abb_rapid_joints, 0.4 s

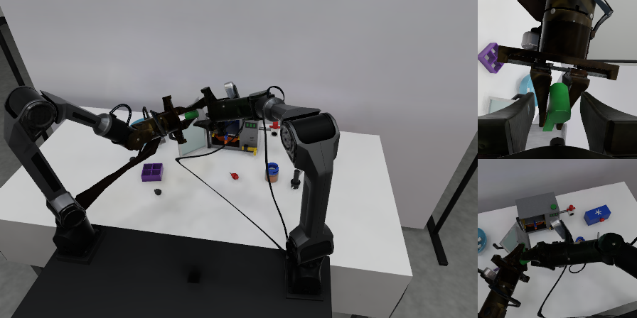R joints 24 98 -68 84 43 -8, 318 47 327, 23 89 -39, 18 35 92, 45. L joints -36 88 -35 -6 -39 -114, 363 71 301, 84 -52 -14, -37 -36 -86, 16. Camera -498 -229 888, 75 13 -65, 18 -98 0
T_ROB_R: MoveAbsJ [23.5,98.0,-67.7,83.5,42.6,-8.2], vmax, fine, tool0;
T_ROB_R: g_MoveTo 45.3;
T_ROB_L: MoveAbsJ [-35.9,88.2,-35.1,-6.2,-38.7,-114.3], vmax, fine, tool0;
T_ROB_L: g_MoveTo 15.7;

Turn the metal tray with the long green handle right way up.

T_ROB_R: MoveAbsJ [23.7,98.2,-68.1,83.0,42.0,-7.9], vmax, fine, tool0;
T_ROB_R: g_MoveTo 0.6;
T_ROB_L: g_MoveTo 0.0;
